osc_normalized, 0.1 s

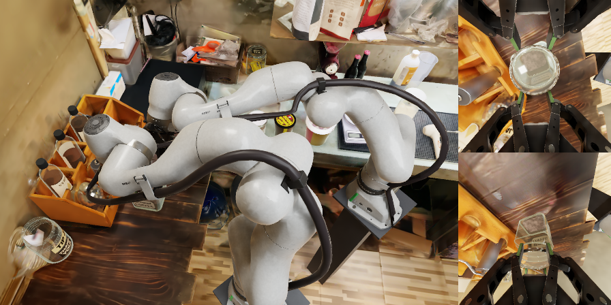R 484 349 251, -14 39 -91, -94 -34 -1, 51. L 447 453 270, 2 -4 -100, -94 -35 -1, 50. Camera -187 540 1253, 46 -36 -82, -61 -79 0

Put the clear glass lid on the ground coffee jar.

[0.001, 0.004, 0.000, -0.044, -0.017, -0.003, -0.18, -0.001, 0.006, -0.016, -0.044, -0.018, -0.010, -0.17]
